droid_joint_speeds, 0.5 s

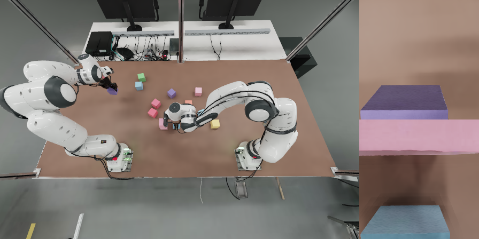R joints 40 36 30 -110 -29 140 -2, 221 54 31, 1 -1 -100, 100 0 1, 53. L joints 6 9 4 -129 -1 139 17, 523 622 128, -2 0 -100, -11 -99 0, 54. Camera -110 30 1031, 36 0 -93, -1 -100 0

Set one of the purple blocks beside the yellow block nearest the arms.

[0.00, 0.00, 0.00, 0.00, 0.00, 0.00, 0.00, 0.00, -0.14, -0.18, -0.13, -0.20, 0.02, 0.02, -0.30, 0.85]
